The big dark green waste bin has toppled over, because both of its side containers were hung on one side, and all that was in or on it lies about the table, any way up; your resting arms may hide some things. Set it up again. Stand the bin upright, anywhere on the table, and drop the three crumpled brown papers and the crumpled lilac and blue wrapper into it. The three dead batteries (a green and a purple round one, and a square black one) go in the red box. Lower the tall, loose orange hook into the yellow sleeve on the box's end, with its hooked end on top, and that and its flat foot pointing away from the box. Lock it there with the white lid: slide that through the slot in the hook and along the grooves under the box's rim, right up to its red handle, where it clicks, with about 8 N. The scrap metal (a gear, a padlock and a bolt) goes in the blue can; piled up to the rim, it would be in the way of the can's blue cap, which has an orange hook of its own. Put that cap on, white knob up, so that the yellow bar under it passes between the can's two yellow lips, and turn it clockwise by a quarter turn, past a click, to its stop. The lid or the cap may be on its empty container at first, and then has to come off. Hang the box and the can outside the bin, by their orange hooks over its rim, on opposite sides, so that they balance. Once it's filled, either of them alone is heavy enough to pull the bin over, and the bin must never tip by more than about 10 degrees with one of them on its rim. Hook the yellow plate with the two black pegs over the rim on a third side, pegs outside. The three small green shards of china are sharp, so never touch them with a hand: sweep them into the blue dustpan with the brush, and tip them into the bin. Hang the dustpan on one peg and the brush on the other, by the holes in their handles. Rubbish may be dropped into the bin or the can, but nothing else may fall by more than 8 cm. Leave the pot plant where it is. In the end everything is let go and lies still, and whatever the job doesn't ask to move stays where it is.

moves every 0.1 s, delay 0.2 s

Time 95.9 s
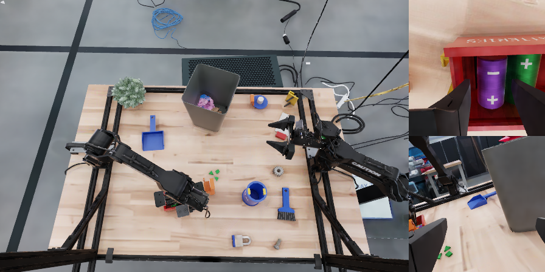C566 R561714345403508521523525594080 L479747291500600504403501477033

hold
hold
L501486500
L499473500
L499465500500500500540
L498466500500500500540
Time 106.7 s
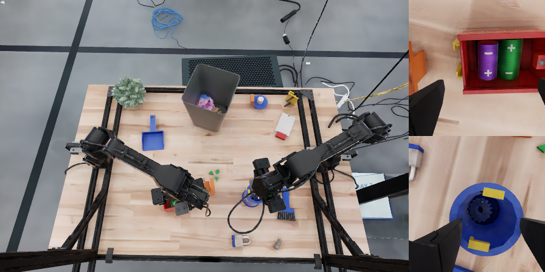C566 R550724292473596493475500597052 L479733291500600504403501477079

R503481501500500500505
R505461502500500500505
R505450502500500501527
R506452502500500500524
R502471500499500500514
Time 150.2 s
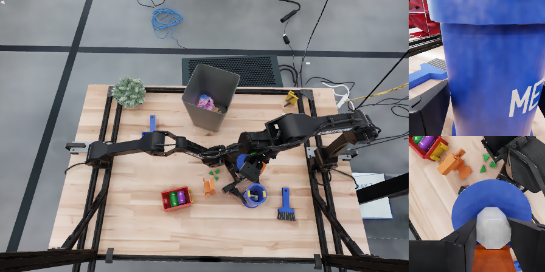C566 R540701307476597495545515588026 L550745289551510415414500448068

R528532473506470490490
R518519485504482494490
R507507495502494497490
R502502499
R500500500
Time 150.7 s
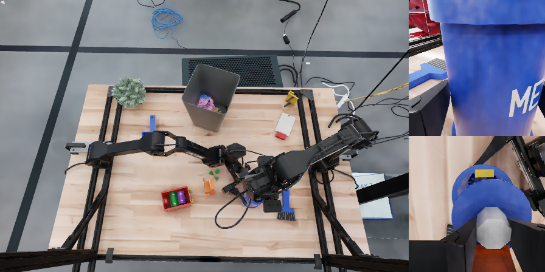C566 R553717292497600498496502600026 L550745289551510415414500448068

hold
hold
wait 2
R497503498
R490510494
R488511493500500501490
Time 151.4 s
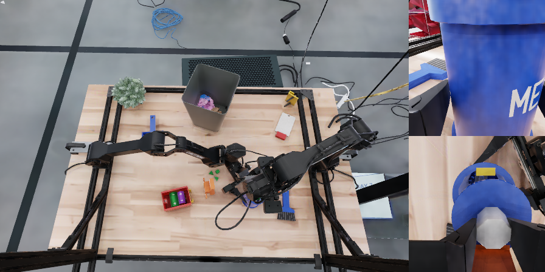C566 R553717291498600499496501600026 L550745289551510415414500448068

R492506496
R498501499
hold
hold
hold
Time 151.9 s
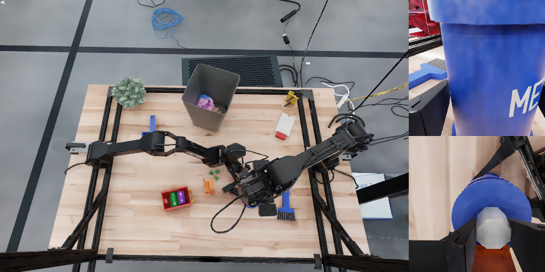C566 R550720290496600499496501600026 L550745289551510415414500448068

R501502500
R501503500501500499490
R501505500
R500505500
R500504500
R500504500
R500504500
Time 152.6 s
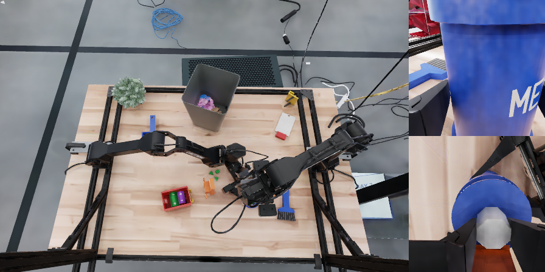C566 R550722290497600500496500600026 L550745289551510415414500448068

R500504500
R500504499
R500505499
R500504500
R500502500
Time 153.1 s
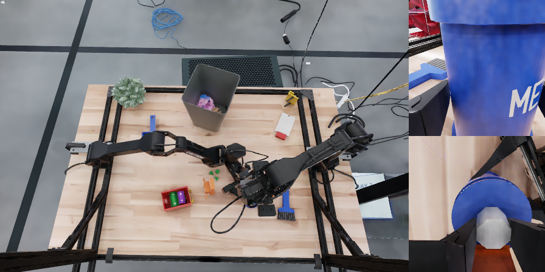C566 R550724290497600500496500600026 L550745289551510415414500448068

hold
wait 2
R500501500500501500490
R500501500500503500490
R500501500500507500490
R500500500499511499490
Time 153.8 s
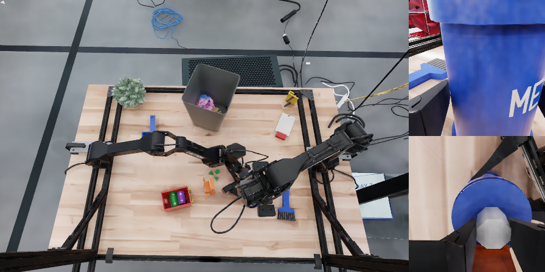C566 R550725290497600500497500600026 L550745289551510415414500448068

R500500500499515499490
R500500500499518500490
R500500500499521500490
R500500500499523499490
R500500500498526499490
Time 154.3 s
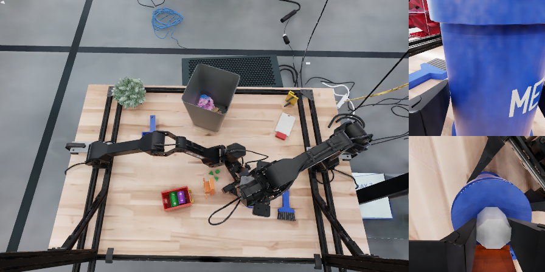C566 R550725290497600500521500598026 L550745289551510415414500448068

R500500500498528500490
R500500500498530500490
R500500500498531499490
R500500500498532499490
R500500500499531499490
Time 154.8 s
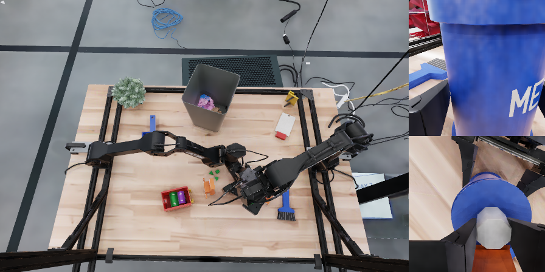C566 R550725290497600500563502577026 L550745289551510415414500448068

R500500500498530499490
R500500500498529500490
R500500500498527500490
R500500501499526499490
R500500500499523499490
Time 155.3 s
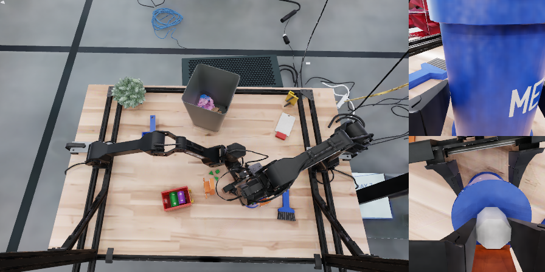C566 R550725290497600500593503536026 L550745289552510415414500448068

R500500499498520500490
R499500499499516500490
R500500500499514500490
R500500501499510500490
R500500500499506500490
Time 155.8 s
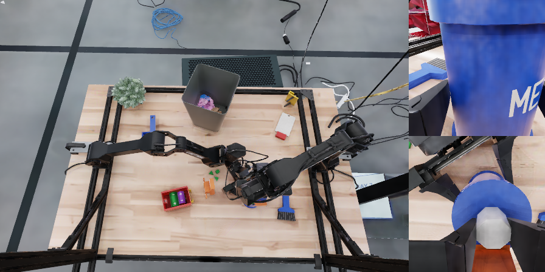C566 R550725290497600500600503501026 L550745289552510415414500448068

R500500500500503499490
hold
hold
hold
hold
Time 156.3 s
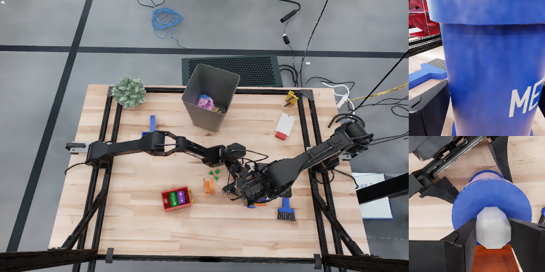C566 R549725289497600500600503495026 L550745289551510415414500448068

R500500501500500500515 L500500500500500500514
R500500500500500500515 L500500500500500500513
R499500500500500501514 L500500500500500500512
hold
hold
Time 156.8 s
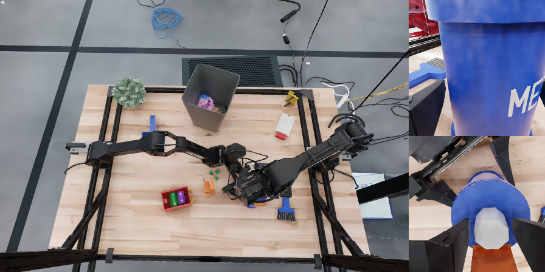C566 R550725290498600500600502493039 L550746289551510415414500449078

hold
hold
R501484500 L496488506
R502467501 L491475513
R502459500500500500540 L489470518
R502459500500500500540 L488470518
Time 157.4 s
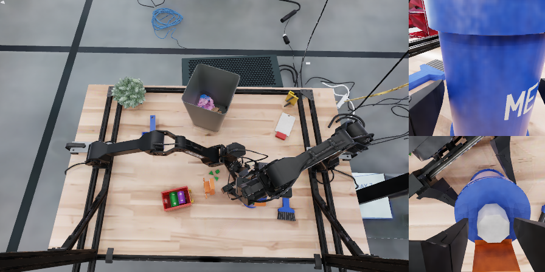C566 R549721289497600500600503494041 L549743290551510415414500449079

R500476500500500500527 L493483511
R500492500500500500507 L497494504
hold
hold
hold
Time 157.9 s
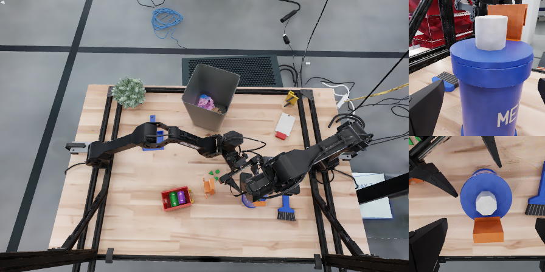C566 R550709290497600500600503494079 L546733296551510415414500448079

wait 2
R508496495499497501500
R529488484498490504500
R553479474495481508500
R567476475493477509500
R563481484493479508500
R543489493495485506500
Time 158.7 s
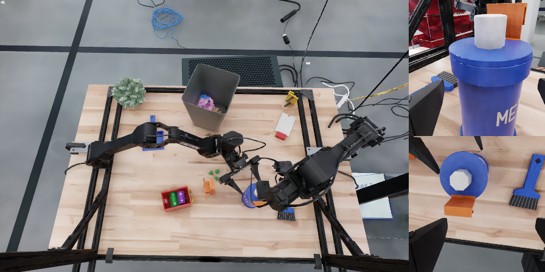C566 R564703282491599494599510511079 L546733296551510415414500448079

R519496498498494502500
R503499500
hold
hold
hold
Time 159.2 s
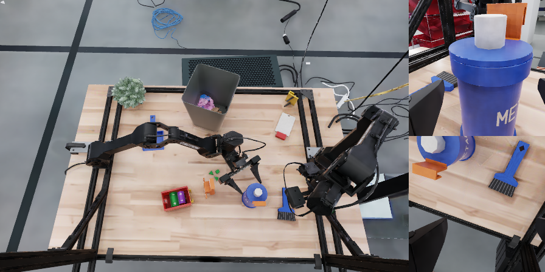C566 R579699279486598487595518527079 L546733296551510415414500448079

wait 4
L500480500
L499461499
L499448500
L498448500
L498450500
L499450500
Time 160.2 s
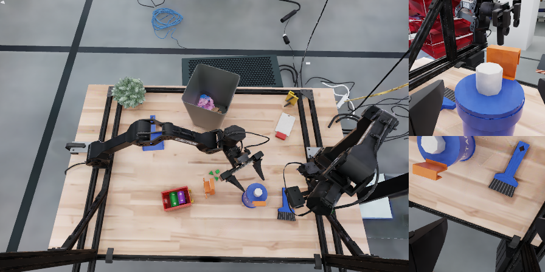C566 R578699279486598487595518527079 L546719296551510415414500448079

L500469500
L500490499
hold
hold
hold
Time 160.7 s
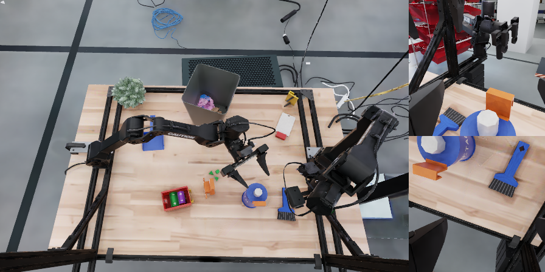C566 R578699279486598487595517527079 L546703296551510415414500449079

hold
L500500500500499501500
L501500497500497504500
L501501494499494509500
L501503490499492513500
L501506489499489517500
L498509488499486520500
L494512487500484522500
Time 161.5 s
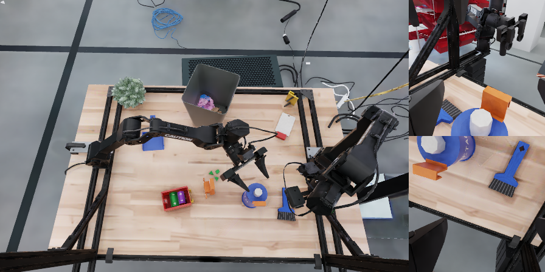C566 R578699279486598487595517527079 L546705293557517419420489441079

L489514489502482523500
L484518492504481524500
L477518494505480524500
L471519497507480523500
L466519502509479522500
